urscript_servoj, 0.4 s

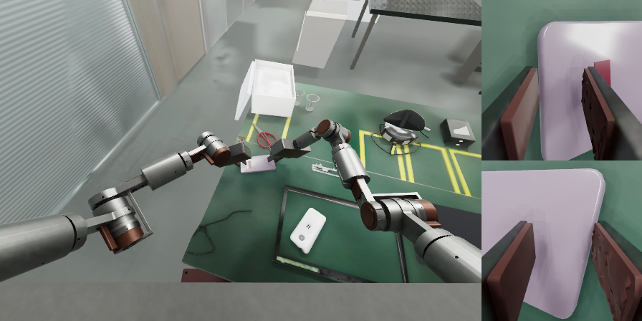R joints 145 -90 -93 -31 32 75 -17, 665 -153 24, 21 49 -85, 28 -86 -43, 30. L joints -126 -103 145 -53 -21 53 -56, 644 -7 22, 34 -40 -85, 0 -90 43, 24. Torso joints 27. Base. Camera 64 0 777, 62 0 -79, 0 -100 1
servoj([2.5379, -1.5682, -1.6176, -0.5454, 0.5658, 1.3003, -0.2976]) # right
rq_move(163) # right
servoj([-2.1998, -1.8036, 2.5375, -0.9192, -0.3676, 0.9272, -0.9854]) # left
rq_move(181) # left
set_torso([0.027])
set_base([0.000, 0.000, 0.0000])

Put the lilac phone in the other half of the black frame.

servoj([2.5379, -1.5672, -1.6186, -0.6046, 0.5605, 1.3515, -0.2641]) # right
rq_move(171) # right
servoj([-2.2045, -1.7929, 2.5389, -0.9748, -0.3703, 0.9787, -1.0001]) # left
rq_move(188) # left
set_base([0.000, 0.000, -0.0004])
